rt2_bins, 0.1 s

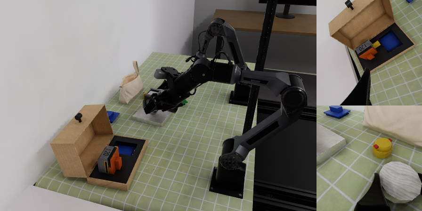R 412 -217 18, 75 43 -50, 50 -87 0, 58. L 259 307 253, 71 -2 -70, -36 -87 -34, 81. Camera 0 1059 745, 27 -81 -52, -95 -32 0

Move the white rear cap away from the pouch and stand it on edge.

0 128 128 128 128 128 127 212 128 128 128 128 128 128 48
